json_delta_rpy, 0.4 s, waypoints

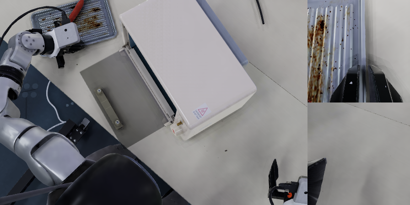R 345 -223 77, 77 53 -36, 58 -82 3, 82. L 228 382 15, 66 -24 -72, -50 -85 -17, 7. Camera 69 -39 919, 19 18 -97, 69 -73 0

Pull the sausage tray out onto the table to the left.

{"right": {"position": {"x": 0.0, "y": 0.0, "z": 0.2}}, "left": {"position": {"x": -0.5, "y": -0.1, "z": 2.9}, "rotation": {"roll": 0.1, "pitch": 0.4, "yaw": -0.1}, "grip": 0.24}}
